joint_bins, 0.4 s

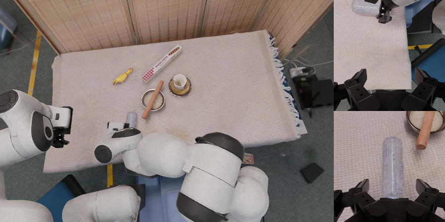R joints 63 19 -3 -128 -49 148 64, 321 224 102, 44 -5 -89, -11 -99 0, 85. L joints 11 -45 16 -152 11 108 64, 280 409 332, 0 -1 -100, -100 -1 0, 85. Camera 75 6 1138, 32 1 -95, -3 -100 -2

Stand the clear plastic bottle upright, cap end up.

131 133 126 130 120 129 137 254 128 128 128 128 128 128 128 255
